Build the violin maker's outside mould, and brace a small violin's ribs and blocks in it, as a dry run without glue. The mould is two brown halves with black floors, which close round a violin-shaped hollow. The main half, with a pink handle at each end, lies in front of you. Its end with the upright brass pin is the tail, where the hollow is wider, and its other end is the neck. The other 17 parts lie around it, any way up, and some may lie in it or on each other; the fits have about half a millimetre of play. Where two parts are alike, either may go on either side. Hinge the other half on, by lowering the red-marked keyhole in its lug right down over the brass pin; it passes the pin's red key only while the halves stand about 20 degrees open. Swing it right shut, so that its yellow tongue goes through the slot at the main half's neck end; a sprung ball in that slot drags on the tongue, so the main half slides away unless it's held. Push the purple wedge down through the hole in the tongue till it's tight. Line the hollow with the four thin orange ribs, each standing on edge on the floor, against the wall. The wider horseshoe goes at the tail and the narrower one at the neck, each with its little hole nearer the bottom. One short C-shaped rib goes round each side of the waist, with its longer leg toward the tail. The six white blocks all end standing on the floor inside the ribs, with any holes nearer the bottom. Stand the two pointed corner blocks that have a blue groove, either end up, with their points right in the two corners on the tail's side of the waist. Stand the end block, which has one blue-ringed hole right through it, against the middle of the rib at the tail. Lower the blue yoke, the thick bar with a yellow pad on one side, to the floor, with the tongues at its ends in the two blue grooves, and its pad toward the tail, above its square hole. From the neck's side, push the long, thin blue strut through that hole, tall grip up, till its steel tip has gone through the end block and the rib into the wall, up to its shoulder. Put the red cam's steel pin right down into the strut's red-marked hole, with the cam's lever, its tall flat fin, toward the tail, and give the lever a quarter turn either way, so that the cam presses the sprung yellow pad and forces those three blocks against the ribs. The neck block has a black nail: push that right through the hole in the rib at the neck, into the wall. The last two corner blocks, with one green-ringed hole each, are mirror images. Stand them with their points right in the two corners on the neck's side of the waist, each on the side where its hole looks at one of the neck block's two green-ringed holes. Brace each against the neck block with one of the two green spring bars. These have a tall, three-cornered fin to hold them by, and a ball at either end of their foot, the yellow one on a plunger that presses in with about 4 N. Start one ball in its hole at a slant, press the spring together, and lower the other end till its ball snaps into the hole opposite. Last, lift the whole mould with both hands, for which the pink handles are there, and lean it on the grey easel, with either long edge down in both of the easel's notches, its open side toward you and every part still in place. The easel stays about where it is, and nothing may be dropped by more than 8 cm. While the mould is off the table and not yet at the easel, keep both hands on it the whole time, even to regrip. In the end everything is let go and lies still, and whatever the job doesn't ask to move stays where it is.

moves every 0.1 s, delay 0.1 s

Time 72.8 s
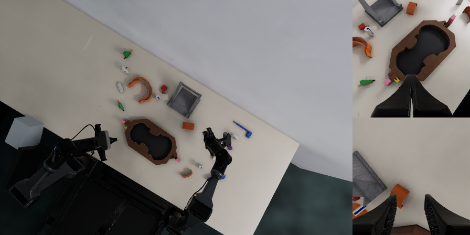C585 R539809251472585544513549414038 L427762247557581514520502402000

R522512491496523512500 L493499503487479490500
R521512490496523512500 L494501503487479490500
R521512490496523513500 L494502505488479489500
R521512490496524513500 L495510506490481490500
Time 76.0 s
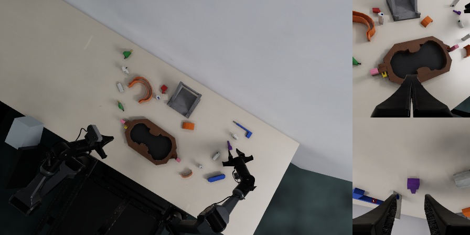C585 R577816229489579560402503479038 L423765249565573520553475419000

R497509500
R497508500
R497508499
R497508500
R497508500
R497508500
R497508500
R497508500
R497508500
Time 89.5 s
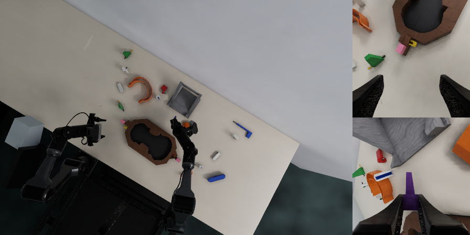C585 R492809270461568562519572433019 L403792261547587512487521403080

R473495505496507513490
R469495505495508514490
R465494504493508516490
R473495504494507513490
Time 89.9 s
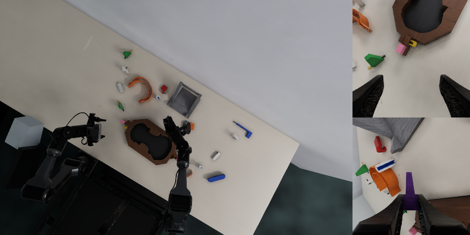C585 R482808271456566561503569428019 L403792261547587512487521403080

R469495503493507514490
R464495501492508515490
R471496501494507513490
R467496500493507514490
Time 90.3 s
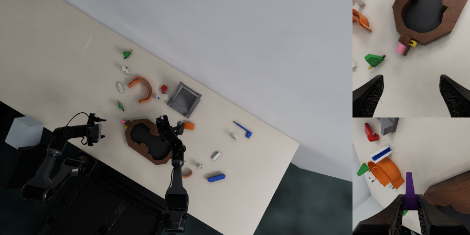C585 R471806271451564559488562423019 L403792261547587512487521403080

R464495500492508515490
R473496500493507512490
R470496499492507513490
R466496498491508514490
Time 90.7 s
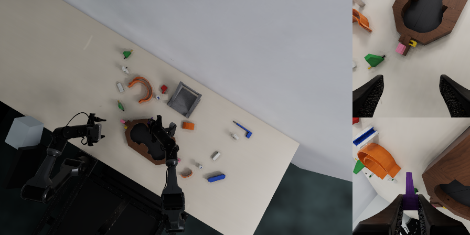C585 R460805270446562557475553419019 L403792261547587512487521403080

R474496499492507512490
R470496498491507513490
R465496496490507514490
R473497497492507512490
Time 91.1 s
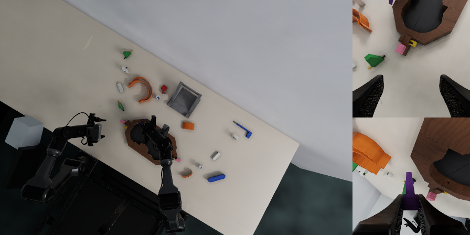C585 R450805269441560555463540416019 L403792261547587512487521403080

R469498495490507513490
R467498495489507513490
R474499496490507511490
R476499496491506510490
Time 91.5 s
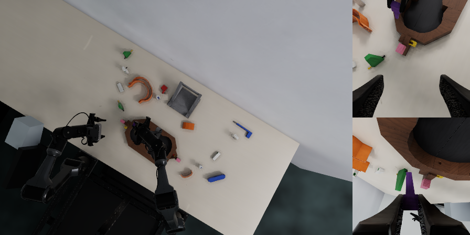C585 R439804266436558551454525415019 L403792261547587512487521403080

R477499496492506510490
R479499496492506509490
R482499497493506508490
R488500499495504505490
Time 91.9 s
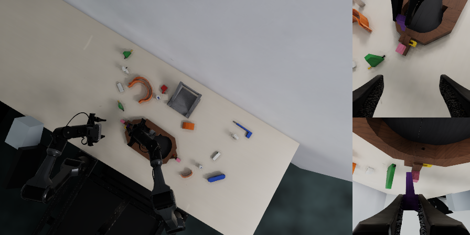C585 R431804264433556549448513415019 L403792261547587512487521403080

R491501500496504505490
R492502500497503504490
R492503500497503504490
R493503500497503504490
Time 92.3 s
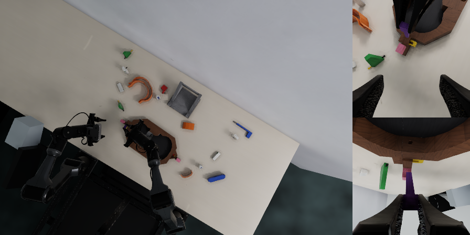C585 R428804263432555548446506416019 L403792261547587512487521403080

R492504499496503504490
R492503499496503503490
R494503499497503503490
R496501500498503502490
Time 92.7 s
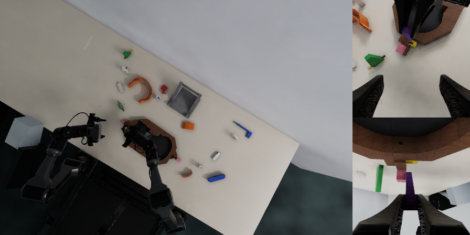C585 R425805262431555547445502417019 L403792261547587512487521403080

hold
R500501502
R501501502
R501501502
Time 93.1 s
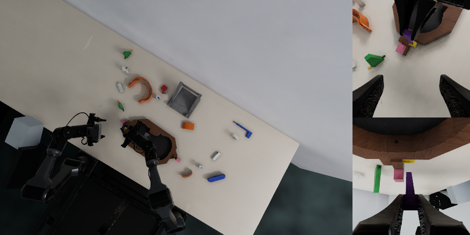C585 R424805262431554547444500417019 L403792261547587512487521403080

R501501502
R501501502
hold
hold
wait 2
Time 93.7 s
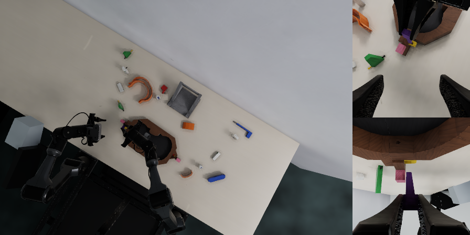C585 R425806262431554548443500418019 L403792261547587512487521403080

hold
R502502500
R503504500501500501490
R503504500
R502504499
R502502498
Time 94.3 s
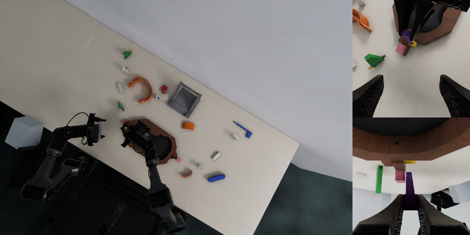C585 R424806263431553549442500418019 L403792261547587512487521403080

R502502498
R502502499
R502501499
hold
